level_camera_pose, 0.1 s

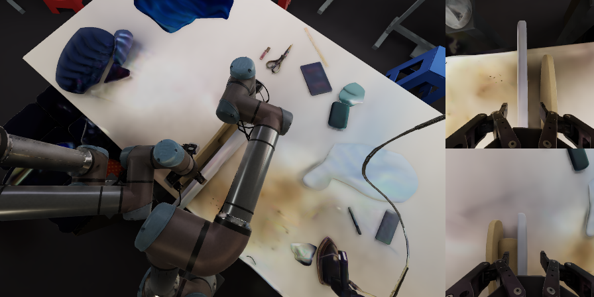R 114 791 305, 17 97 -15, 72 -22 -66, 63. L -108 816 55, 16 98 -14, -72 21 66, 64. Camera 974, 0 98 21, 100 0 0
R528698326517597485572478434063 L473704264516598486428521566064

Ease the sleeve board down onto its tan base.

R529705324517597485572478434064 L474712261516598486428521566064
